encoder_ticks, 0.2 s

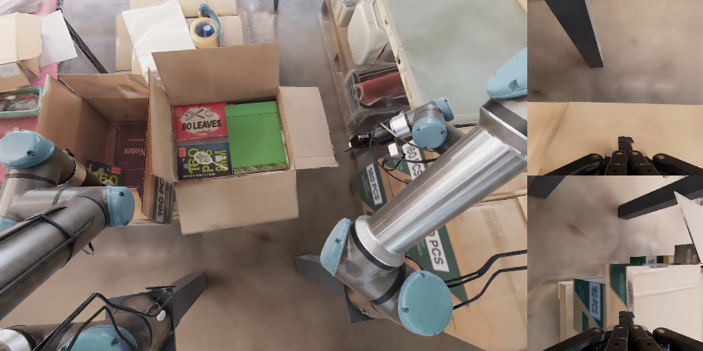R joints 45 -51 119 -126 -63 -52, 444 -387 294, -1 66 -75, 1 75 66, 0. L joints 84 -80 141 -144 -90 0, 343 402 383, -13 1 -99, 10 99 0, 0. Camera 162 30 1156, 24 -11 -96, -15 -99 8
2561,1472,3401,611,1334,1452,0,3003,1142,3648,412,1024,2045,0

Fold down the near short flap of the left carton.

2558,1512,3386,610,1345,1440,0,3004,1192,3634,362,1023,2046,0
